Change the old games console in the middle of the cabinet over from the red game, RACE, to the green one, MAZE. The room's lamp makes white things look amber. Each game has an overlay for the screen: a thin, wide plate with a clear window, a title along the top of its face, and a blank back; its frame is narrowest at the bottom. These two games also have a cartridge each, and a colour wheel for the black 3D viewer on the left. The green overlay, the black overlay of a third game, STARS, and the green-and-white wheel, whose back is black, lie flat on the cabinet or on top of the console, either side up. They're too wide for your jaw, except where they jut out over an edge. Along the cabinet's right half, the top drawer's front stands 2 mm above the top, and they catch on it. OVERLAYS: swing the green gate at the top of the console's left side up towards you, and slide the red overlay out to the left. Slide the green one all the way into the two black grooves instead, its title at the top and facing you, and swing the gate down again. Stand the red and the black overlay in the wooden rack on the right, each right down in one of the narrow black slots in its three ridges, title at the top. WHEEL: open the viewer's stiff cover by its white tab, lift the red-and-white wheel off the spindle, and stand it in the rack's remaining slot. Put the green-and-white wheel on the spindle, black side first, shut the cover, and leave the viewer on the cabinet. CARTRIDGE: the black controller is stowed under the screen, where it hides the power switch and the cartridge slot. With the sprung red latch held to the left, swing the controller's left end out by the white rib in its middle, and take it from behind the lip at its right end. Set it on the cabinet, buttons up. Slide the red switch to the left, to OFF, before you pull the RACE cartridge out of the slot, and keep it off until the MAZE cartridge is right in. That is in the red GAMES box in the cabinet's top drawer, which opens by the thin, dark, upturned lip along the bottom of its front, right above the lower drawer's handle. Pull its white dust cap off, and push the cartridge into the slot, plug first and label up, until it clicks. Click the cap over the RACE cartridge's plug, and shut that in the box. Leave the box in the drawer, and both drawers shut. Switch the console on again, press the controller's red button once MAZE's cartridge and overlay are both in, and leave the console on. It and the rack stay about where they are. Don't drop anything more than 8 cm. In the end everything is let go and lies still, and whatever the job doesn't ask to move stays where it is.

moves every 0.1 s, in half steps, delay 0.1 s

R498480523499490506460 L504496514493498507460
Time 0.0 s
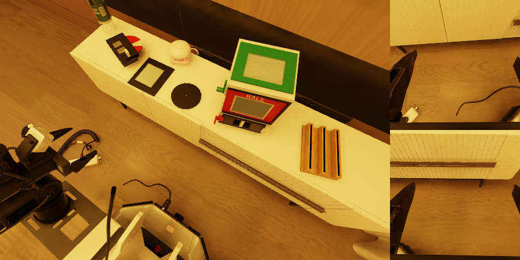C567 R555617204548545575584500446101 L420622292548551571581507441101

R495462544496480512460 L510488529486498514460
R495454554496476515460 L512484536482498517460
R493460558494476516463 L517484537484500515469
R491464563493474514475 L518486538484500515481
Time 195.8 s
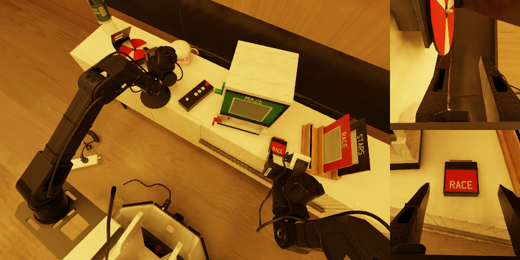C567 R570644286534547582593500462070 L451640394442515580495401514027

L505518511502496496500
L495516511502498499500
L495514511
L492518510502498499500
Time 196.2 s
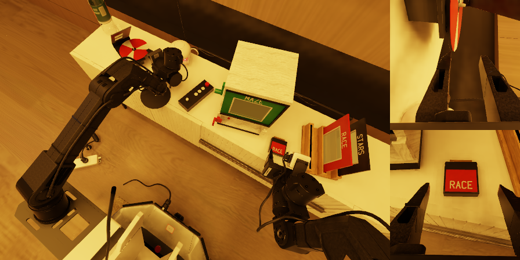C567 R570644286534547582593500462070 L452644396441514579493401512027

L494516509
L494512509
L494512509
L493512507
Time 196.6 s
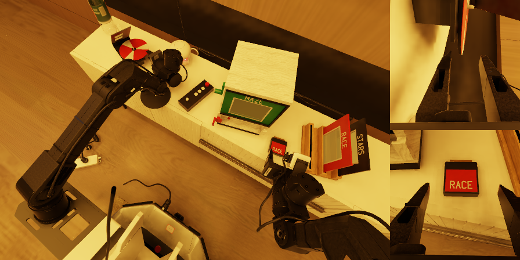C567 R570644286534547582593500462070 L452646397440514579492401512027

L496506505
L497502502
hold
hold
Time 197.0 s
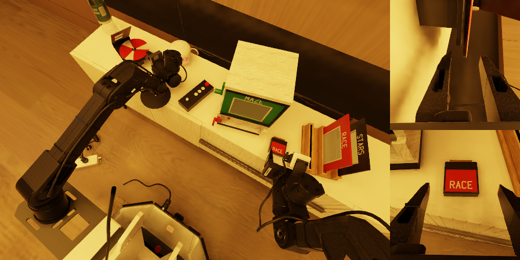C567 R570644286534547582593500462070 L451647397440514579492401512027

R479508502499484498462 L485500524
R459516503498468494462 L470500546
R452520500497464492477 L462498551
R451524499497466492495 L463498546
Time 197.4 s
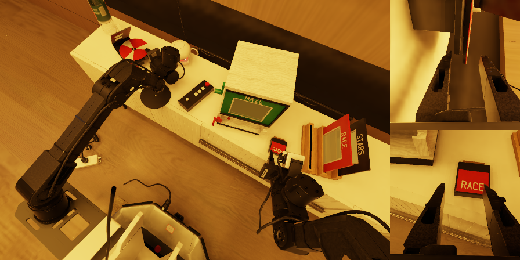C567 R564645287521546587598495479033 L447647404440514579492401512027

R451522499498466494500 L480500525
R447522499501464494500 L494500509
R446522502502466496500 L498500501500498500473
R446524502502466496500 L502500499500498500473
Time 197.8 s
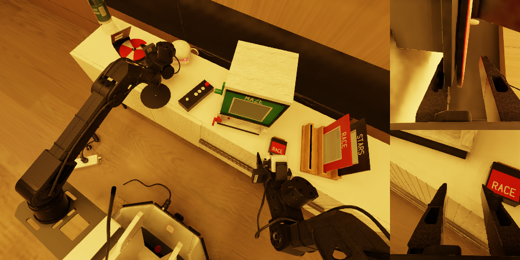C567 R554648288501544590599490504033 L444647407440514579492401512013

R446524502504464495500 L502500499500500500487
R446524502505464497500 L503514498
R445524503506466498500 L501498497
R445524503508466497500 L501484497
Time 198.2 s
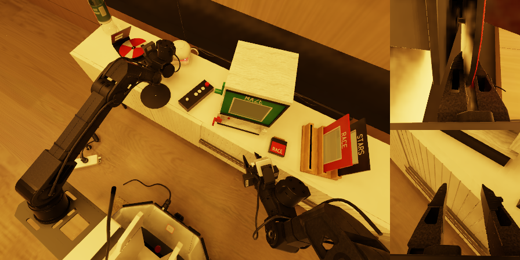C567 R543652288479541589595487529033 L444645407439513578491401510004

R443524501509466499500 L510472493
R445526500510466501500 L518464488
R445528500510466501500 L541458475502502499497
R448530501508468502500 L558460464502506499497
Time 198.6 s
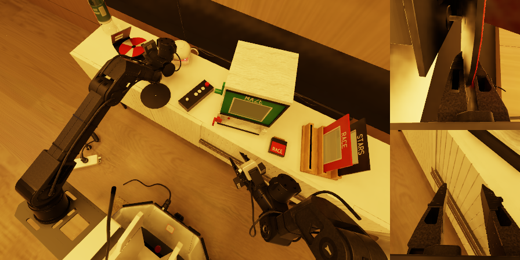C567 R532655288457534584585482550033 L447641405439514578493401512004

R467524500504480502500 L544476473502506499497
R471522500505484504500 L538472470501510497497
R466520499509480503500 L538464463500516500497
R463524498508478502500 L546454457502520499497
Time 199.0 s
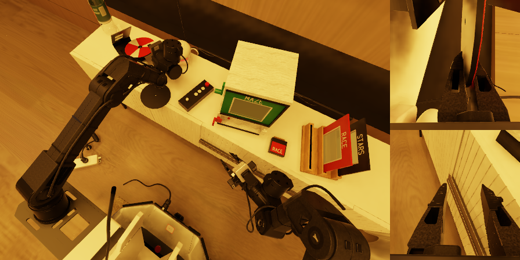C567 R525658288444529578576481562033 L456636399445514583494401513004

R463526498508478502500 L548456449501520494497
R463524498509478503500 L541462446497520495497
R463526498509478506500 L540462447495520496497
R463530498509478506500 L536462442496518493497
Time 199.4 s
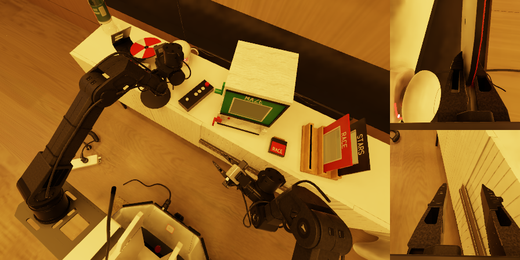C567 R518661288432522570566477571033 L465630389458517589492401515004

R463532498511478505500 L533466437494518492497
R463532495509480506500 L530472437493520490497
R463534495509480506500 L526474435492520491497
R462536494512478507500 L521476431491520494497
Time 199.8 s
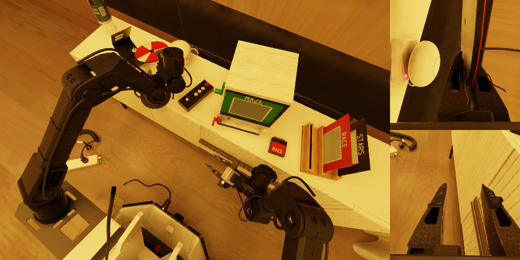C567 R511666288422513561556473578033 L471625377470523593489403521004

R463536495510480508500 L519478430491520494497
R463540495510480508500 L515486428489522495497
R462542494512480507500 L511490426488524496497
R464542493512482507500 L509492427488522496497
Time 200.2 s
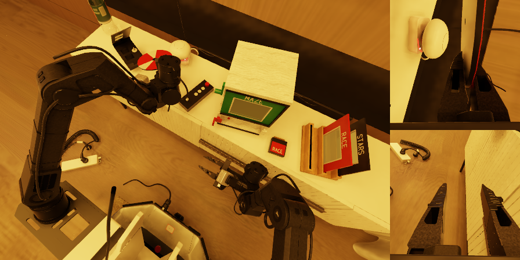C567 R504671287413504550546467583033 L474623363485531594490405530004

R477530494505490504500 L505498427487522499497
R489518495 L504504426486526500497
R496506498 L501506437488522501497
L501510437488522501497
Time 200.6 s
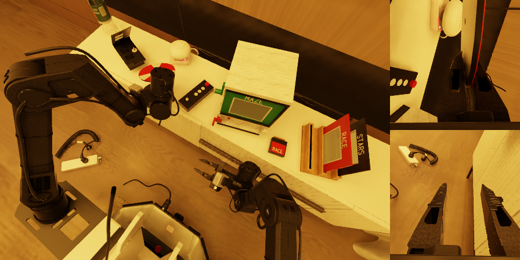C567 R501676286411502546543467584033 L476624350500539592495408539004

L502516431486526500497
L499514443487520502497
L497516445487520502497
L500524438484526501497
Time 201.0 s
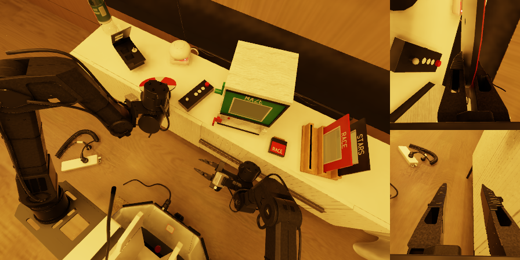C567 R501676286411502546543467584033 L477628338514548587501412548004

L499520451489520502497
L500524452488520503497
L504532445482524502497
L500524457487518502497
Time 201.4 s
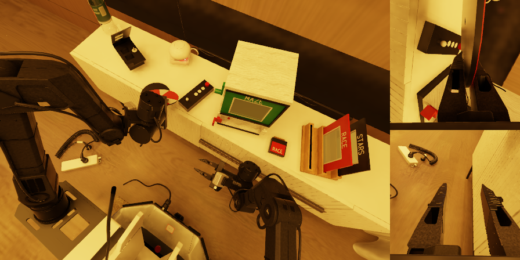C567 R501675286411502546543467584033 L477634328526557578511418556004

L500528457487518502497
L505536449481522500497
L503532457485518503497
L503536457485518503497
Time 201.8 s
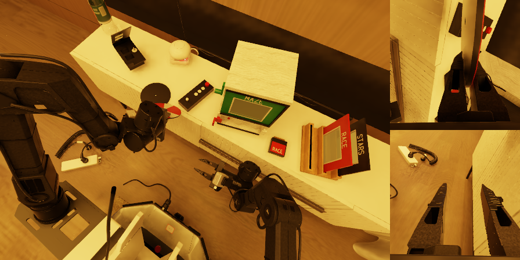C567 R501675286411502546543467584033 L478640319535565567520425563004

L509544448479522502497
L502536460483516504497
L503538462482514502497
L508546454476518499497
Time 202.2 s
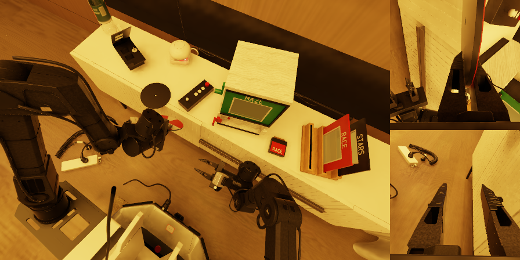C567 R501675286411502546543467584033 L480647311543573554527433569004

L502538467482514502497
L501538468481510503497
L510544460473514499497
L506534470481510500497
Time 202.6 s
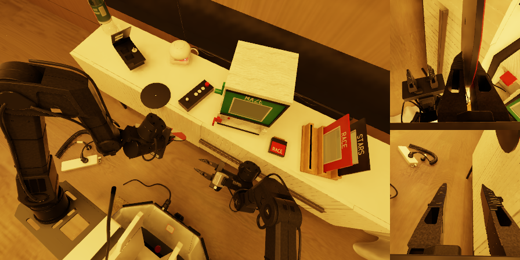C567 R501675286411502546543467584033 L482654304547579538534443575004

L506530479484506501497
L510528475482508498497
L510532475480506499497
L504522485488504501497
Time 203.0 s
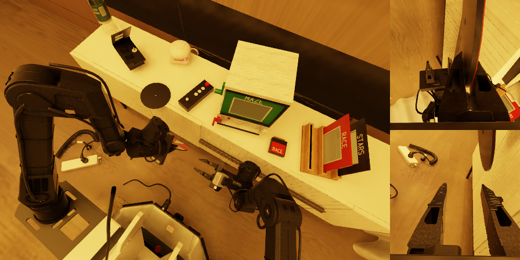C567 R501675286411502546543467584033 L483662297550584522539456581004

L505516489492504498497
L505514489489504498497
L504516488490502499497
L504512492492502498497
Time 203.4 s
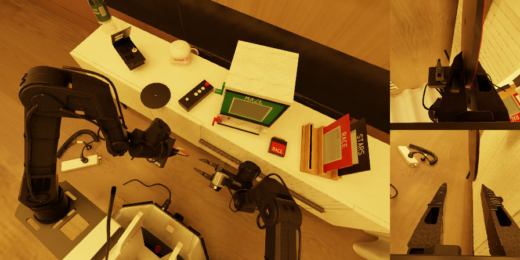C567 R501675286411502546543467584033 L484665294551585515541461582004

L503512491492502498497
L506510494493502500497
L504510492493502500497
L506508494494502499497
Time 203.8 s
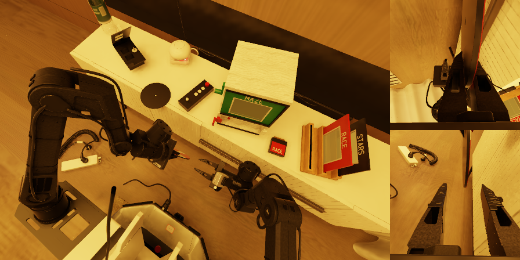C567 R501675286411502546543467584033 L485667292551585509542466584004

L502506496
hold
hold
hold
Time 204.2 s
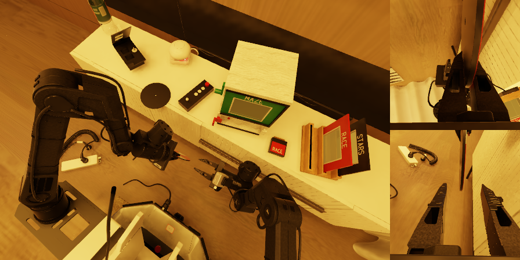C567 R501675286411502546543467584033 L485668291551586507543467584004

hold
R472500512499498503500
R444500525
R442500521
R448504515
R454506518
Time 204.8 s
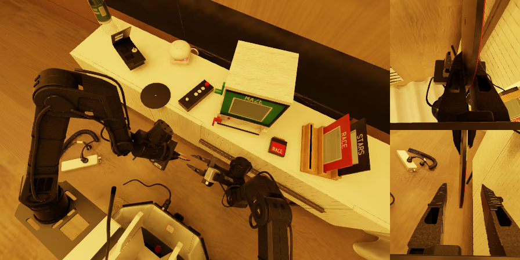C567 R492675291411500545542466584033 L485668292551586507543467584004

R472504512
R484502501
R496504498498500501468
R502504499498502501468
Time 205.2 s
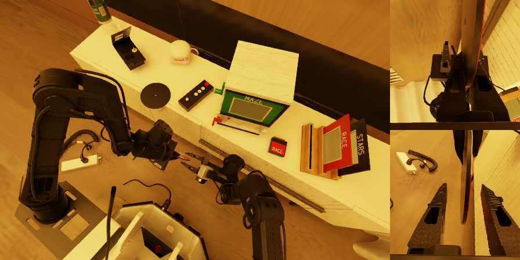C567 R488675292410500544542466584026 L485668292551586507543467584004

R503504501500502500482
R502504499
R502504499
R502504499
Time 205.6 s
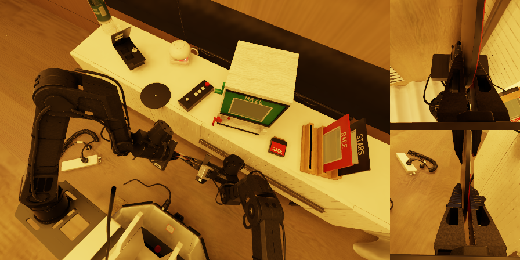C567 R488675292410500545542467584004 L485668291551586507543467584004

R502504499
R502504499
R503504501
R503504501
L500500500500500500533
L501500502500500500533
L500500500500500500523
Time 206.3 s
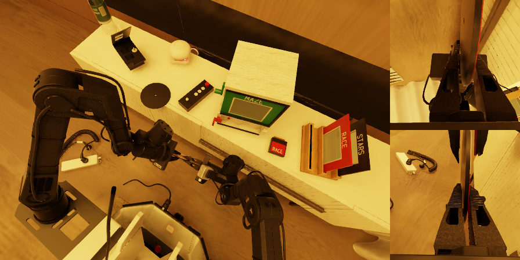C567 R488675292411500545542467584004 L485668292552585507543467584031

L498500501500500500505
hold
L496502498
L498502497
L484480494
L470456491
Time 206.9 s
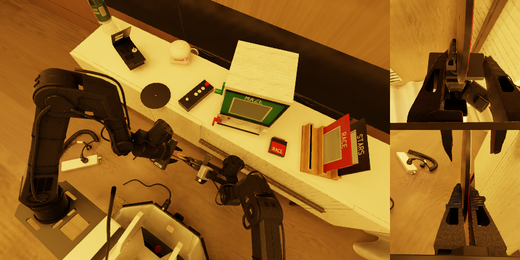C567 R488676292411500545542467584004 L485667292552585508542467584036

L463442491
L463442491
L468470502510510508514
L474492512522518515514
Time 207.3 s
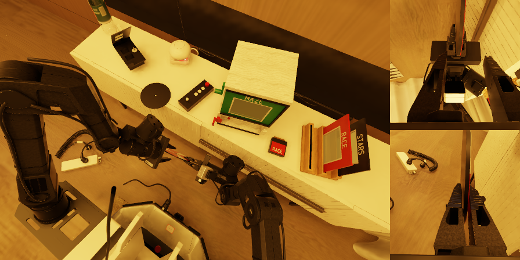C567 R488676292411500545542467584004 L478657292551585510544464582042

L476508514525522520508
L478506514525524517500
L479504516525524517500
L478504514525522520500
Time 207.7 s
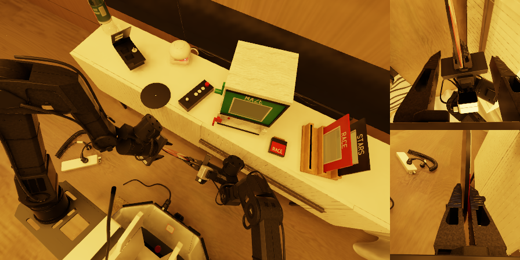C567 R488676292411500545542467584004 L474658296542589519562457566050

L478506514523522521500
L480508513522524519500
R526484500491504501497 L484506513518520517500
R552470499483510499497 L485506510515516516500
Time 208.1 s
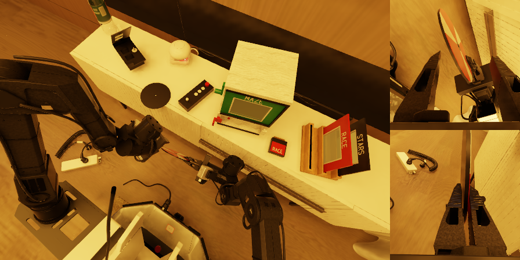C567 R489676292411500545543468585004 L471659299535590526575456550050

R572456503483514499497 L485506510514516517500
R549462506490510499497 L491506504507510510500
R547462502490510499497 L492506506509510511500
R553460496484512501497 L489506509514516514500
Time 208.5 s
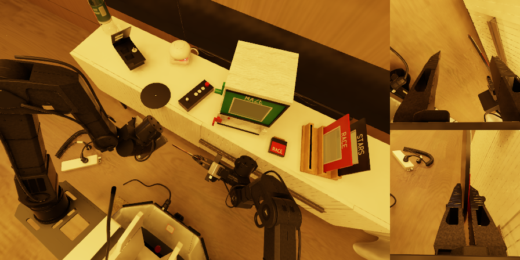C567 R499670292415506552550478584004 L468660301529590532583460538050

R560456496482512502497 L488506508513516516500
R565450497484514501497 L489504509513516516500
R566448495484516498497 L491504511514518517500
R562450492484516498497 L491504511513516516500
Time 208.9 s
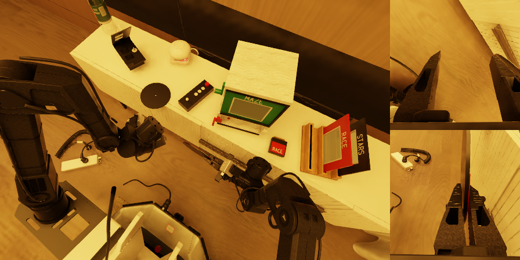C567 R509664291419512557556488582004 L467660304525589538590464526050

R564446491486516500497 L491504511513516516500
R563444490486516500497 L491506511514516517500
R562448488486516500497 L491506511513514516500
R561446486487518499497 L491504511513514516500
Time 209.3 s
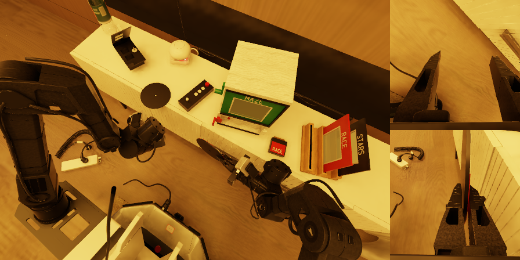C567 R522655289426520564566499576004 L465660307519587545596474511050

R561446484487520499497 L490504514515516519500
R557446481487518499497 L489506512512516518500
R559446480489520498497 L491506511510514519500
R562446481489522498497 L490502514513514520500
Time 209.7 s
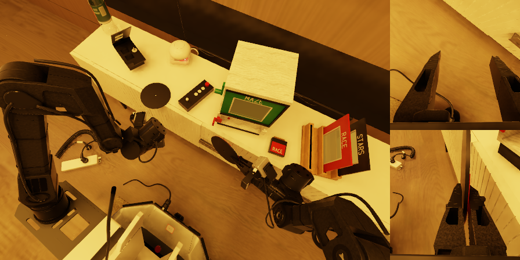C567 R534647285435527571575507566004 L463660310514584552599485498050

R557448481489520498497 L494502513512514518500
R557448481488522496497 L493504512510516519500
R561448479489526495497 L493504514512516521500
R551454483492522496497 L494502513511512517500
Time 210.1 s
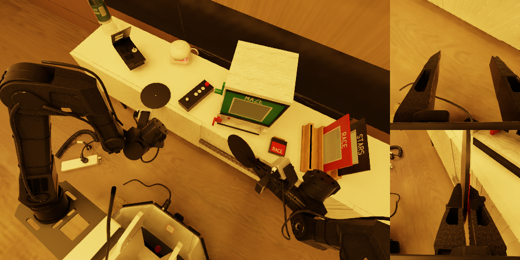C567 R543640282446535576583511554004 L462660312509582557599498487050

R554454484492522496497 L494502513512514518500
R559454485489526495497 L494502516513516523500
R550460489494520494497 L493504512509512521500
R551458493494522494497 L494504513509512521500
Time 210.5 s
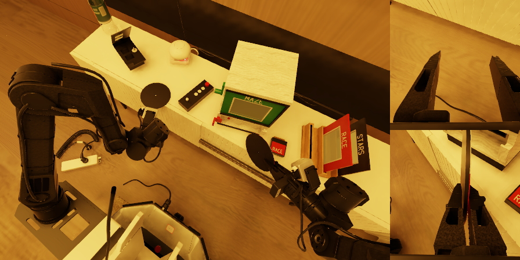C567 R555632279461543582592511538004 L461660316504577564596514477050

R559460492489528495497 L494502516514516524500
R547464495494520494497 L495502511509512518500
R550462500496520493497 L495504511508512519500
R562464502490526492497 L492502517512514528500
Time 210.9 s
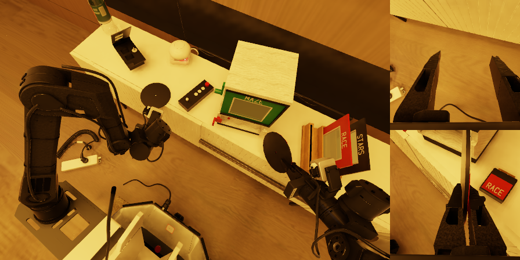C567 R565627278475550583597512522004 L461659319501572570591529470050

R549470501493520493497 L493504512509510521500
R550466507496520493497 L498504511508510519500
R560472508491526494497 L496500515510514527500
R549476508494520494497 L495502511507510522500
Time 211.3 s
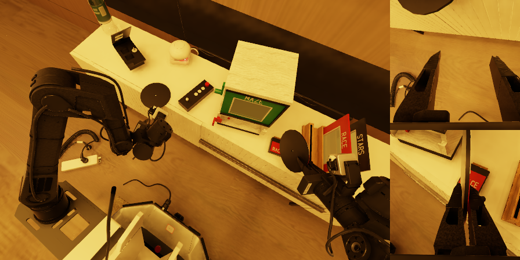C567 R576623278492557582600509504004 L460659322495566575581546465050

R552478514494520494497 L496502512507508522500
R563486516487526494497 L495500518510512529500
R550488515492520496497 L496502512506508520500
R548492518492518496497 L496502512506506520500
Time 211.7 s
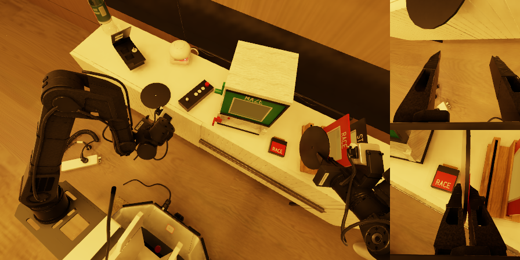C567 R587619281506561579599504489004 L460659325491561579571559463050

R558498519488524496497 L497498517509510528500
R549496520492520496497 L498502511506506520500
R529520515496510498497 L497502509504506521500
R516540506496506501497 L496500512505508526500
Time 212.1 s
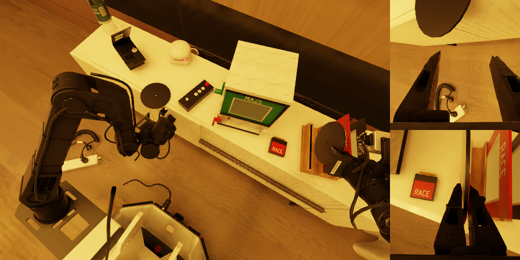C567 R595619284517565574597500477004 L459658328486555582558572462050

R514548503496506501497 L496500512505506523500
R508532502 L497502507503502512500
R502516499 L497502509503504519500
R500504500 L495498518505508533500
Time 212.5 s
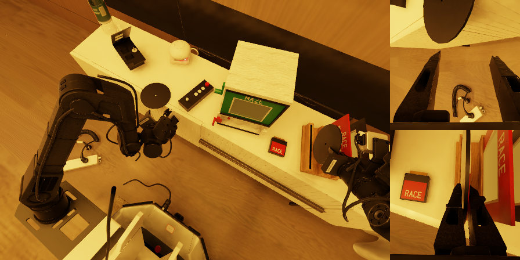C567 R597625285519567572597500475004 L459658330482550585546580462050

L493500519506506534500
L494500516504504528500
L496502512504502524500
L496500512504502524500
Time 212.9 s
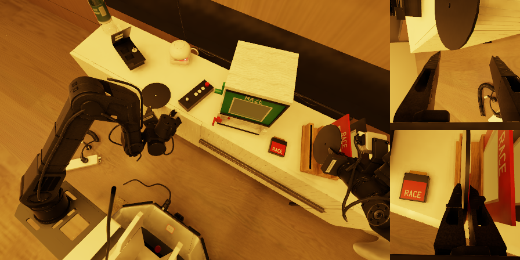C567 R597625285519567572597500475004 L458657334475542587526590464050

L496500512502504525500
L493500512500502526500
L494502506500500514500
hold
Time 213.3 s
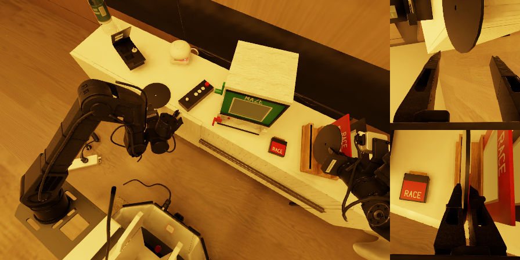C567 R597625285519567572597500475004 L457656336470537588512593465050

hold
hold
R498506497498502501497
R495512496
R495512496497502499497
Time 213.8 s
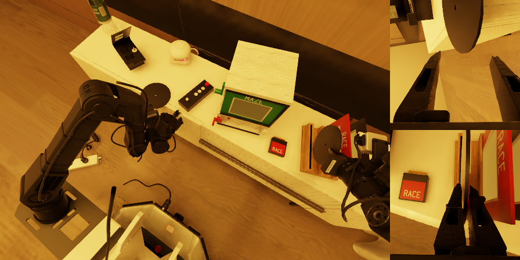C567 R598626284520567571596500473004 L457656336470537588512593465050

R496512501
R497514502
R497512502
R491514501
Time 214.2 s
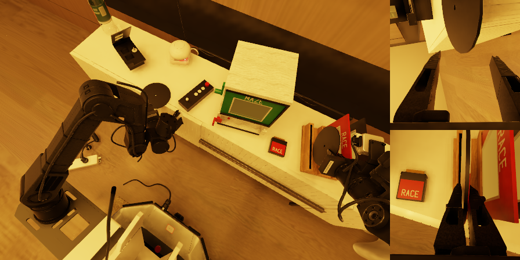C567 R597628284521567571596499472004 L457657336470537588512593464050

R488512503
R488508503
R496508501
R501512497
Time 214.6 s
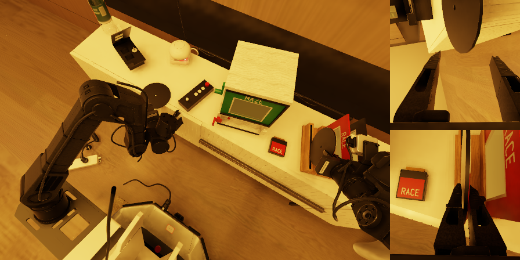C567 R596630284521567571596499472004 L457657336470537588512593464050

R503514498
R501518497
R499514498
R499508498
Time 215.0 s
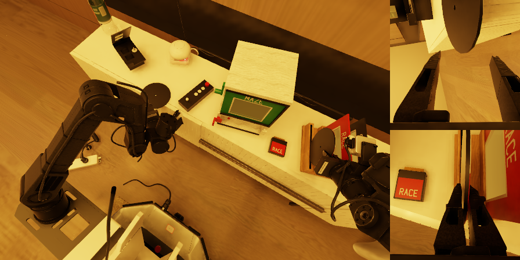C567 R597631284522567571596498472004 L457657336470537588512593464050

hold
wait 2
R499508498 L492512527
R499514498 L482524553
R499514498 L479520545
